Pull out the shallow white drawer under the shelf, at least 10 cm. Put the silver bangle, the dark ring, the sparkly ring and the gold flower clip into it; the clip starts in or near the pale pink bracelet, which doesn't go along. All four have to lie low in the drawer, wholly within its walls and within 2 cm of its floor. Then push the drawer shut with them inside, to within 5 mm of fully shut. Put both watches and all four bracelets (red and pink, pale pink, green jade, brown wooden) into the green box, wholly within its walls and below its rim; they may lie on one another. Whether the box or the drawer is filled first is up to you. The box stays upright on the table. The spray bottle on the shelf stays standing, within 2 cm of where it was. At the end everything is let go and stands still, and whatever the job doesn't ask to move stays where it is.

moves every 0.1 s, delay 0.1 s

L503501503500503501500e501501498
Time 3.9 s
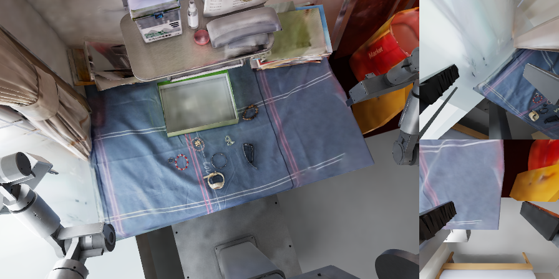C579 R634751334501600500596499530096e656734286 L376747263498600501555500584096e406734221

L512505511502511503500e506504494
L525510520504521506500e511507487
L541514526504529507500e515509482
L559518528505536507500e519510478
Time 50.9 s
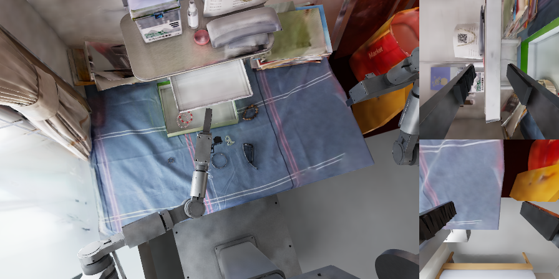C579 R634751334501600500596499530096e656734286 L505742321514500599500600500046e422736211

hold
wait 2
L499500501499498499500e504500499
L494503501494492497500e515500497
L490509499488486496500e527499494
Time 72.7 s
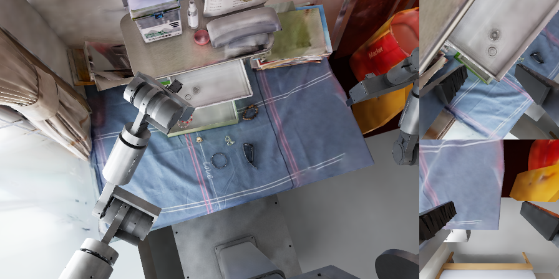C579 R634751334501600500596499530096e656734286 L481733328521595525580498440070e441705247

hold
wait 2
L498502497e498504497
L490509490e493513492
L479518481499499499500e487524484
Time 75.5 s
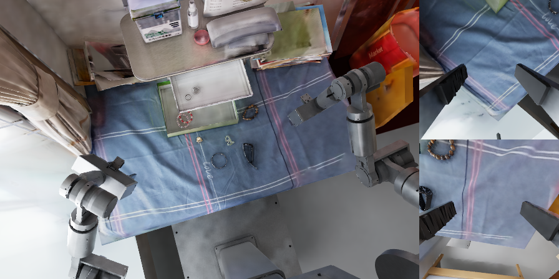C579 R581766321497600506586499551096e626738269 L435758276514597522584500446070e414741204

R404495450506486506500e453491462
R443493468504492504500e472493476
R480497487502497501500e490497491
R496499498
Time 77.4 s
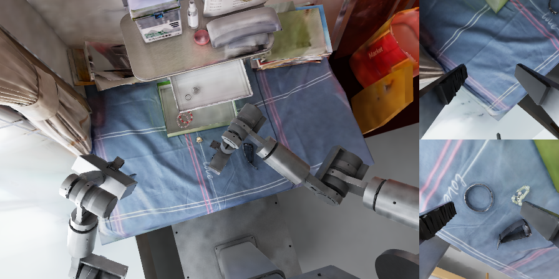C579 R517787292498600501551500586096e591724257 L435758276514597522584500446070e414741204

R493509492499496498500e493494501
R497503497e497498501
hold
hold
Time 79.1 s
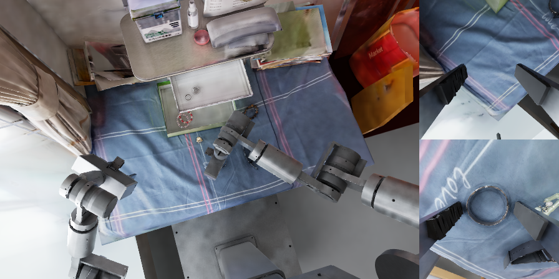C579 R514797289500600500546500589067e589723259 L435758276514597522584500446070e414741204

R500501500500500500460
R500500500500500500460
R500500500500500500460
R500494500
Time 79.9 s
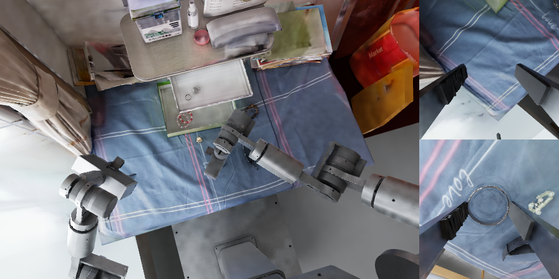C579 R514793289500600500547500589058e589723260 L435758276514597522584500446070e414741204

R499499500e502500507
hold
hold
hold
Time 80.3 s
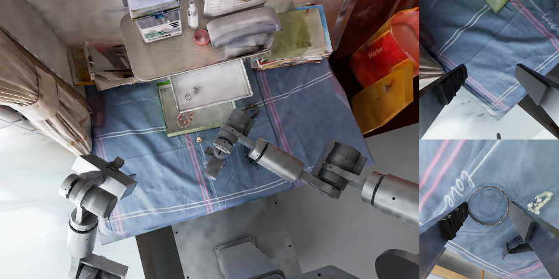C579 R514793289500600500546500589058e588721262 L435758276514597522584500446070e414741204

R496486511501500500490e495494505
R487448534504499500490e481477517
R480405554507499501490e468458528
R480378559508500502490e463443532
R486373548506500502490e465437529
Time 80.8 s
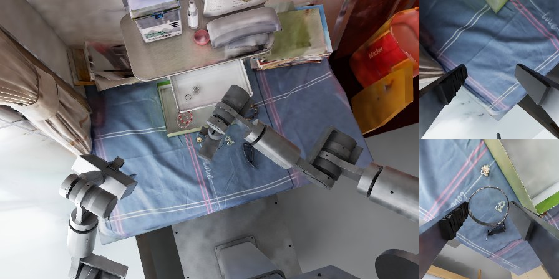C579 R510763306501600507546493588058e580710269 L435758276514597522584500446070e414741204

R492389533505500502490e472443522
R498430516503500501490e484463511
R499474505e495487504
R499496501
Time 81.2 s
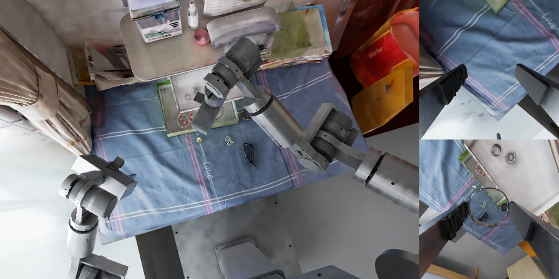C579 R507725317499599513546489588058e570690278 L435758276514597522584500446070e414741204

hold
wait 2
R509510519498500500490e506502511
R531532559493500499490e520502535
R550545581489500498490e531499550
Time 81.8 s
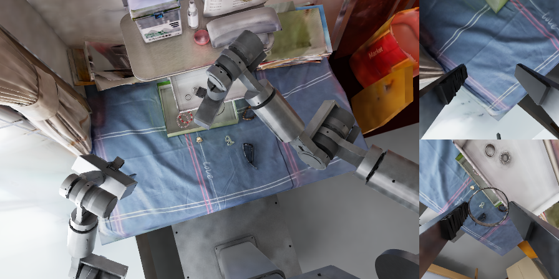C579 R511729325499600510546491588058e572690282 L435758276514597522584500446070e414741204

R544534562491501500490e527498540
R519512525496501501490e512500516
R503502504
hold
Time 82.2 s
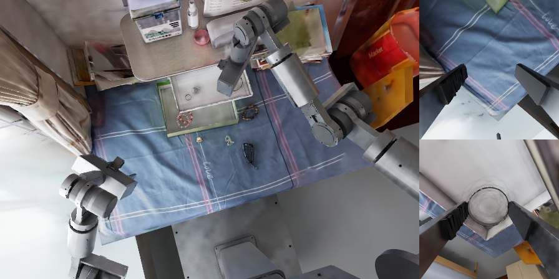C579 R524740345500600500546500589058e581690295 L435758276514597522584500446070e414741204

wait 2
R500504500
R500508500
R501508499
R501507499
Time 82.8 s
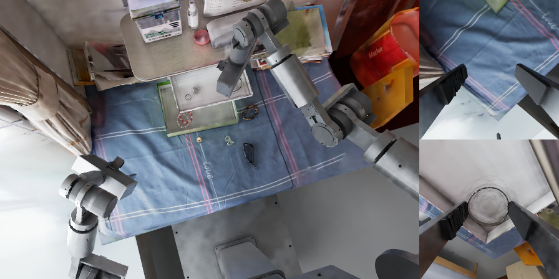C579 R524742345500600500546500589058e581691294 L435758276514597522584500446070e414741204

R500507500
R500505500
R500502500500500499514
R500501500500500499514
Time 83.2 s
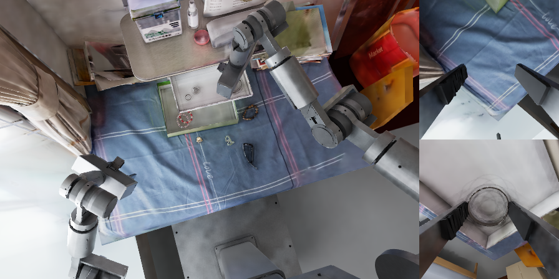C579 R524744345500600500546500589061e582692294 L435758276514597522584500446070e414741204

R500500500500500500507
hold
hold
hold
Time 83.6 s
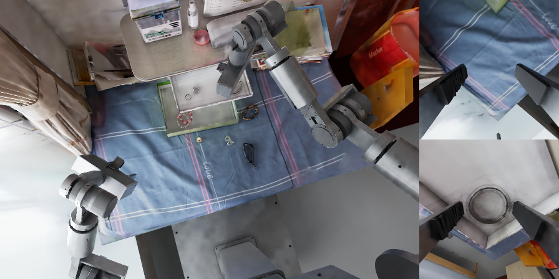C579 R524744345500600500546500589072e581691294 L435758276514597522584500446070e414741204

R500494500
R500488500
R500490501
R500491501501500500467
R500490500500500500467
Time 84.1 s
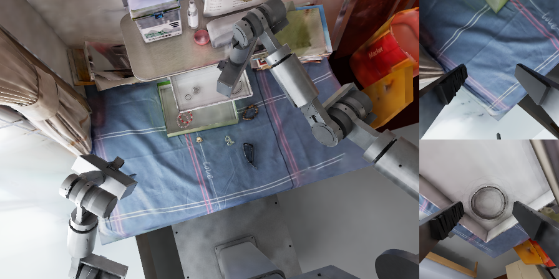C579 R525741345500600500546500589060e581690295 L435758276514597522584500446070e414741204

R499494500500500500490
hold
hold
hold
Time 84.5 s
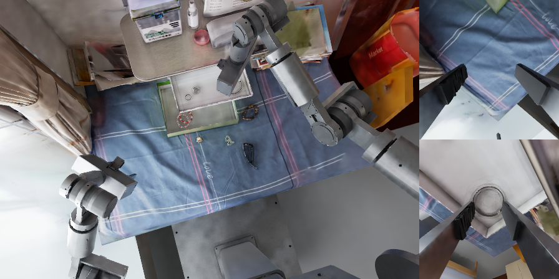C579 R524738345501600500546500589039e579689293 L435758276514597522584500446070e414741204

hold
R483496471500499501500e492505485
R451486403499494502500e475513453
R438477352497490503500e467515430
R457479377498491503500e476509442
R484491448500495501500e491503475
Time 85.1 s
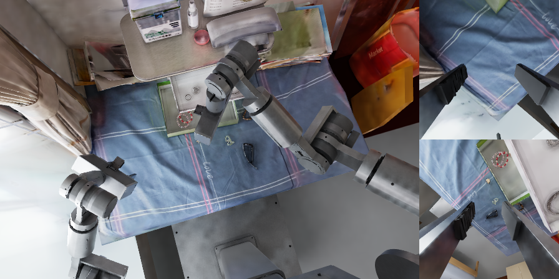C579 R505731302497600497538503592039e571694276 L435758276514597522584500446070e414741204

R498499491
hold
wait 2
R498505501500501501500e501502500
R494517506501503503500e504509497
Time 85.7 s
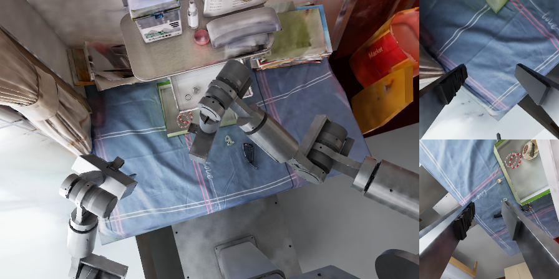C579 R503730294497600498536504593039e570695270 L435758276514597522584500446070e414741204

R490532512503505505500e508518494
R488546514504507506500e513525490
R489556516505509507500e517531487
R490561516506510509500e521535484
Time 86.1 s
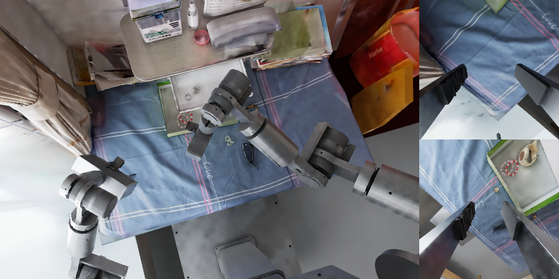C579 R497746300487599504544502590039e574703267 L435758276514597522584500446070e414741204

R493563515507510509500e524536481
R498562512506509509500e525534479
R501557508506508508500e525531478
R504550505506508507500e523526479
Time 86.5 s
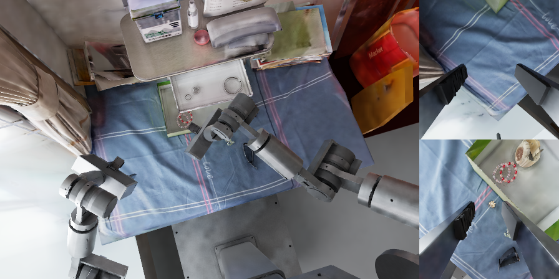C579 R494772307474595518557500582039e584718259 L435758276514597522584500446070e414741204

R505541502504506507500e521522481
R506531500503503505500e517516486
R505518499502502502500e510509492
R502506499e503503497
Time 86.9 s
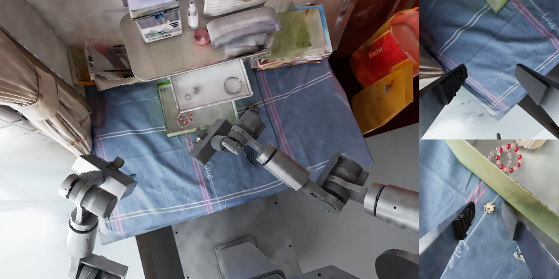C579 R496788309467591526563500578039e592726252 L435758276514597522584500446070e414741204

hold
hold
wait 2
R500502500500508500495
R499504501500516500495
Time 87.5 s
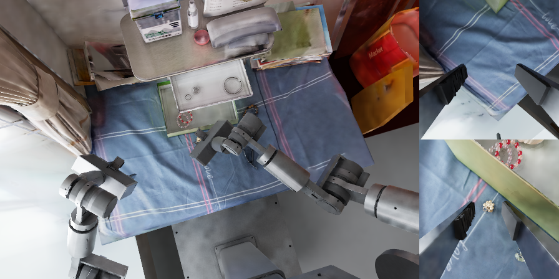C579 R496789309468591528566500575038e592726251 L435758276514597522584500446070e414741204

R498504500500516500500
R498504500500516500500
R498506499500511500500e496496507
R498507499500504500500e501500510
